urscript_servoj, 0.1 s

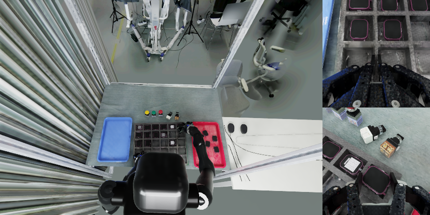R joints -27 -17 21 -71 60 -24 50, 508 -177 64, 52 38 -77, 59 -80 0, 54. L joints 13 7 -35 -115 -94 38 -64, 277 125 41, 57 3 -82, 6 -100 0, 8. Camera 11 -18 1283, 48 1 -88, 4 -100 1
servoj([-0.4681, -0.3021, 0.3670, -1.2414, 1.0520, -0.4143, 0.8647]) # right
rq_move(99) # right
servoj([0.2277, 0.1245, -0.6084, -2.0119, -1.6370, 0.6610, -1.1091]) # left
rq_move(233) # left

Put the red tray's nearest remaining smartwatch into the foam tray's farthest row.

servoj([-0.4913, -0.3033, 0.3841, -1.1797, 1.0582, -0.4650, 0.8217]) # right
rq_move(215) # right
rq_move(255) # left
